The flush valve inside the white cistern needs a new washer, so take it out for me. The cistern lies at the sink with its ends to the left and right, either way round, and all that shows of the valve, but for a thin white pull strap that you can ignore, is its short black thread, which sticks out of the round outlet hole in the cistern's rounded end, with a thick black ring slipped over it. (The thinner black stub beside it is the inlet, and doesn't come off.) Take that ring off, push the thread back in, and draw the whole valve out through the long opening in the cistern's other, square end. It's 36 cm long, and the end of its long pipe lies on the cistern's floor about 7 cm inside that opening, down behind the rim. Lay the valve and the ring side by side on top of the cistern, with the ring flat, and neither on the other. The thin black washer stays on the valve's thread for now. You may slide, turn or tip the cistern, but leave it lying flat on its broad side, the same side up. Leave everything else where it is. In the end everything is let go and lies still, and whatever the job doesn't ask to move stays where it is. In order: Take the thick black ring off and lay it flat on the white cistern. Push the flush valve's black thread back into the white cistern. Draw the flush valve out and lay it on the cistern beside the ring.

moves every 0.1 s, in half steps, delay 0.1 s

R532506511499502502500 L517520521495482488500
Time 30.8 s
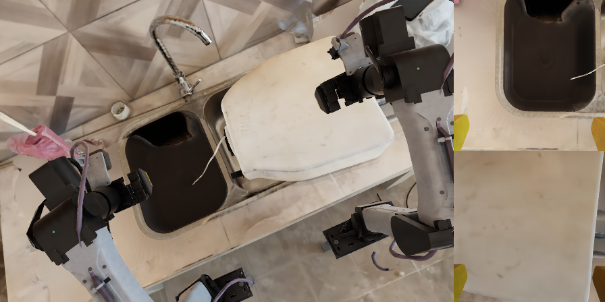C567 R538653342481587545592500540094 L412655291483589543593500537094

R564514523498506501500 L534540541490466478500
R584520532495504503500 L546556557484450468500
R581526536495498505500 L546562557481438465500
R577526537496494507500 L545560554481432465500
R575518536498494506500 L544552556485430466500
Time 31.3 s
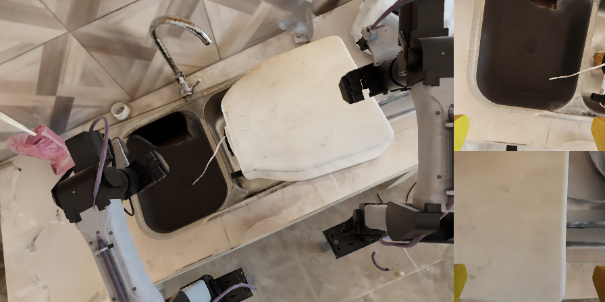C567 R554657347485589543595502530094 L421665300491595531583490554094

R575512536502492507500 L543542560488428470500
R578506541505494505500 L547540561488430468500
R580504541505494505500 L550540564488430468500
R580504541505494505500 L552542565487432465500
R582506542505496505500 L558542566488432463500
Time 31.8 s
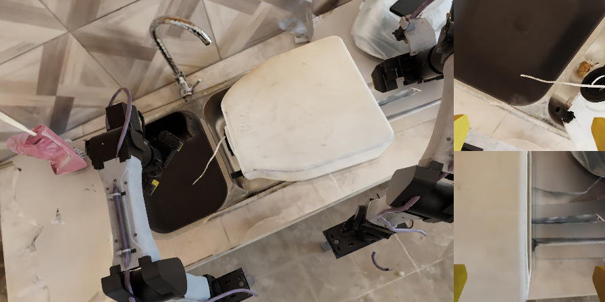C567 R573663354484590540596506526094 L430678312501599515552486584094

R584506543505496505500 L560544567488434463500
R584504543505498505500 L562544568486434463500
R585506543505498505500 L564544568486434461500
R555500532507496504500 L565544571486434461500
R523494521508494502500 L566542573486436461500
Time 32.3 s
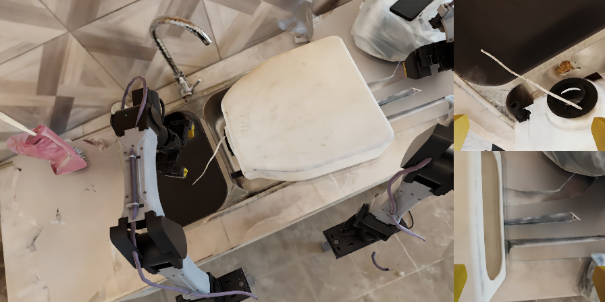C567 R592667361482591538597510522094 L440690324518598506513491599094

R501486513508492502500 L566542575486436461500
R497482512510494501500 L566544575487436459500
R497488512508494502500 L550526552490454470500
R497492512506496502500 L534506526493472479500
R499492510506496502500 L520488516501486490500
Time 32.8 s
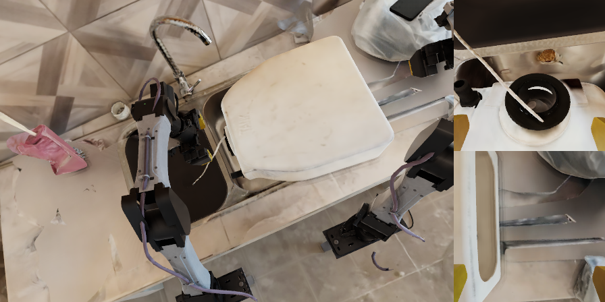C567 R594666362481590539597510524094 L450701335535593506477502597094

R500496506 L512484516504494493500
R501500504 L511486513505498495500
L511486513505498497500
L508492509
L507496506
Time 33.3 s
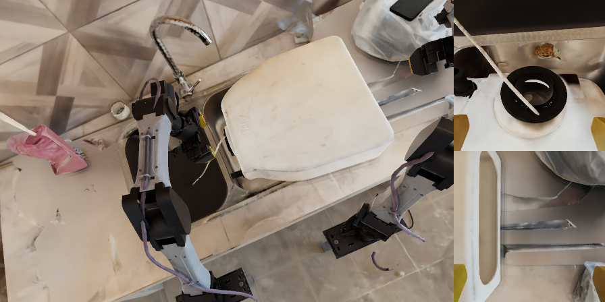C567 R593666363480589540596510526094 L451699337537592508472503596094

hold
hold
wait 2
R493512502491518508500 L521520508
R486524504481536515500 L542540514
R479538507473552521500 L555556510
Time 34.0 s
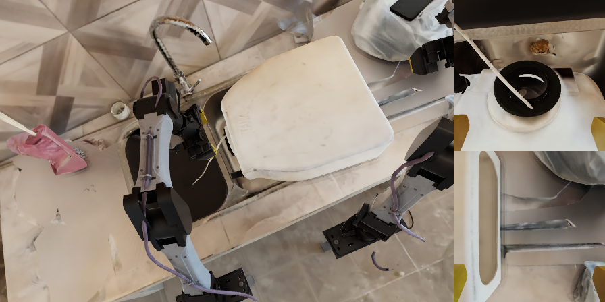C567 R594666363480589540597512522094 L453699340537592512472499596094

R475548507466560526500 L553568496488498499500
R474552505463564527500 L535564493488496499500
R475556501461566528500 L522556490489496501500
R473558499461568528500 L512548489489496501500
R471558498459566528500 L506544487489498501500
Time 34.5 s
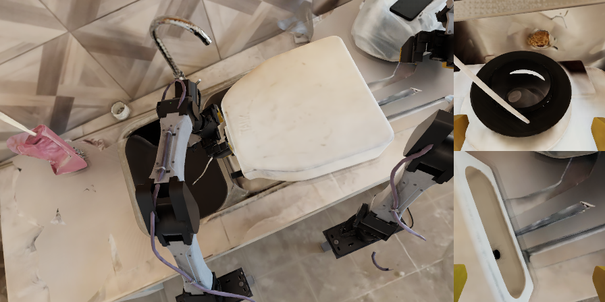C567 R590672366479592533595527486094 L463708342538592512473499596094

R470556498459566528500 L500536485491498502500
R470556498459566528500 L496528484491498502500
R470556496459566528500 L496522484493498502500
R466558495459566528500 L496522484493498502500
R462560495458566530495 L496522484493498502500
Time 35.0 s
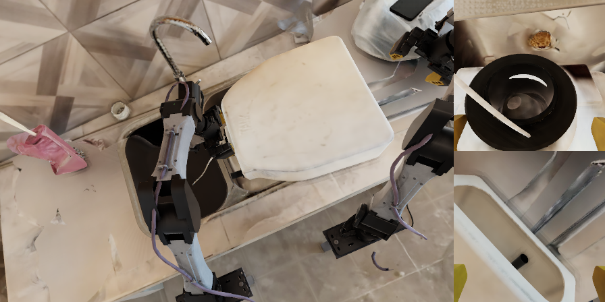C567 R586680368473593523577535446094 L463710343538592511472500596094

R457560498460566530495 L496520484493500502500
R454562499463566529500 L498520485493500502500
R451566498461566528500 L498520485493500502500
R447568497460566530500 L498520485493500502500
R447568497460564530500 L498516487493500502500
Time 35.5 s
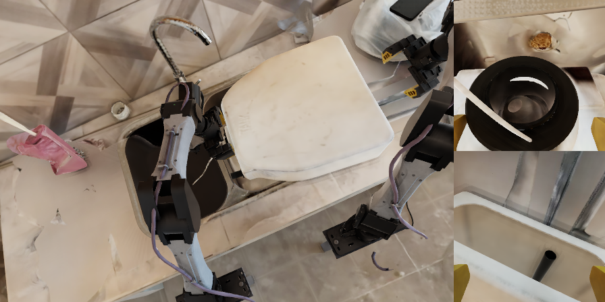C567 R580690369465592517543532416090 L463711342538592510472501596094

R459550492468548524500 L497506495
R472530490477530514500 L497502497
R482516491485516508500 L497502497
R484514491491508504500
R486514492491504502500
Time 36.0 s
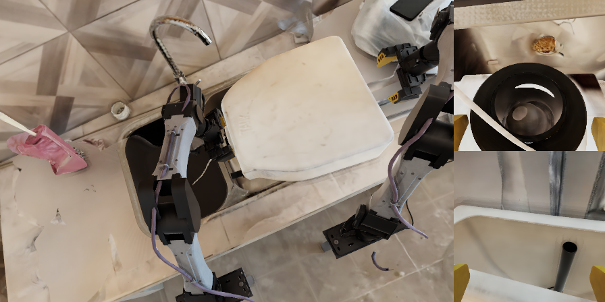C567 R576696369459590515519524405090 L463712341538592509472502596094

R486514490491502502500
R488510490493500502500
R494508492
R497504495
R499502498
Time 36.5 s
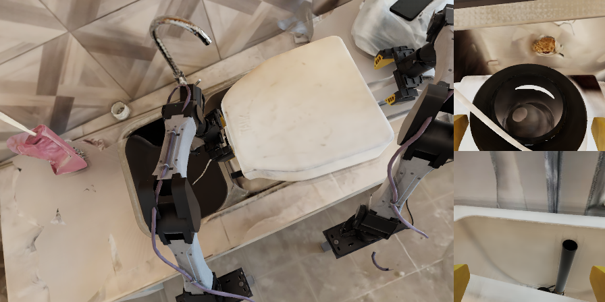C567 R574697369458590513517522404090 L463713341537592509472502596094

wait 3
L499500502501500498494
L499500502501500498494
L499498502500500500488
L499498502500500500488
L499498502501500498488
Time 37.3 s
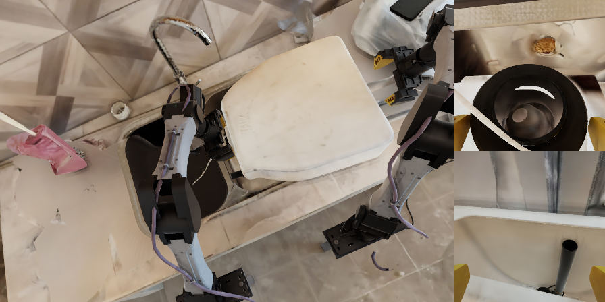C567 R574697369458590513517522404090 L463713341537592509472502596089

L499498502502500499494
L501498502502500499494
L488498499500500500494
L475496493500500500504
L463496491
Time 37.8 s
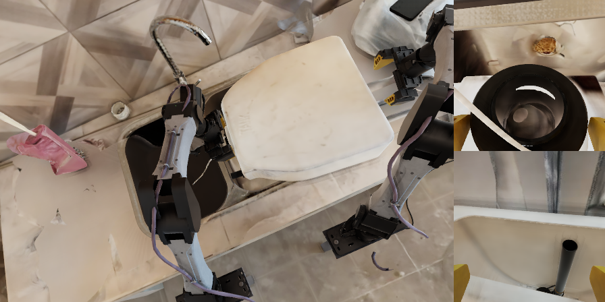C567 R574697369458590513517522404090 L463713341538592509472502596089

L453494489
L462454481526520503500
L474414474548540505500
L489378472568556509500
L499350481582564511500
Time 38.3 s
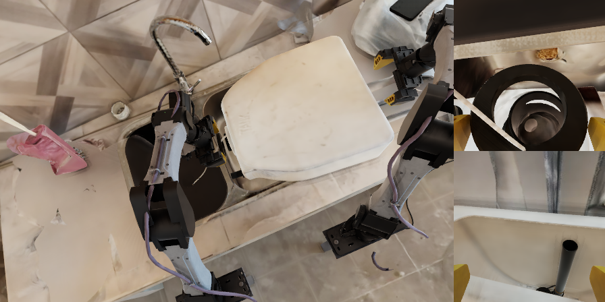C567 R574697369458590513517522404090 L457710337538592512480495598089

L505362481583568515500
L509388477577568520500
L509410484572568525500
L509420490571568529500
L507426504570566530500
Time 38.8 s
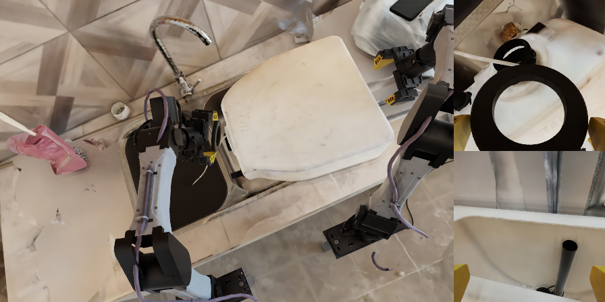C567 R574698369458590513518522404090 L458689335540582540521449584089

L507432510570566532500
L512436522571566537500
L518438530572568539500
L527440535571568541500
L540444536570568541500
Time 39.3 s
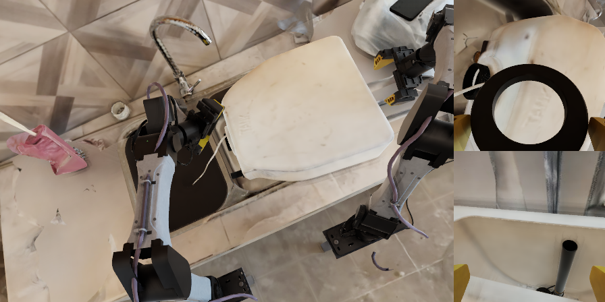C567 R574698369458590513518522404090 L459680342544570556558430542089

L552450544570568541500
L566456552569570543500
L577464559567568542500
L582466563570568541500
L596474571571570541500
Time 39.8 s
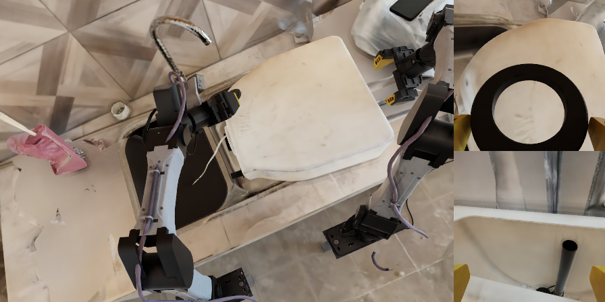C567 R574698369458590513518522404090 L469676353553558562580441487089

L608484574576572540500
L616500573573568537500
L619514565569564536500
L620524559564560531500
L621530557563556528500
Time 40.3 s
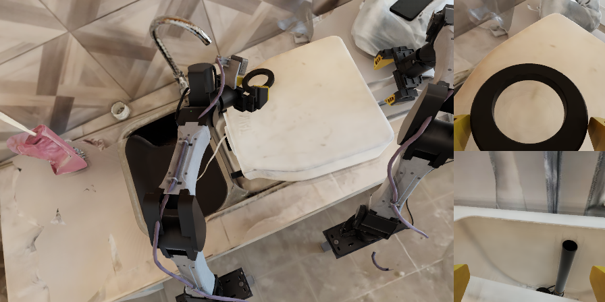C567 R574698369458590512518522404090 L490681369566547558573474437089

L585520539546540520500
L547508524530524511500
L518490518522512504500
L511482520518508501500
L510492517515506500500
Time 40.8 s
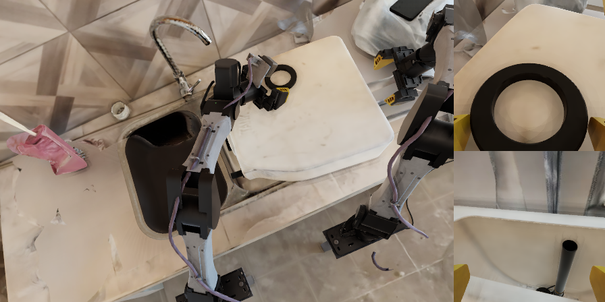C567 R574698369458590512518522404090 L503690376573544552561493421089

L509498519513506499500
L507494512511504499500
L506492508509504498500
L503492505506502500500
L503490503506502500500
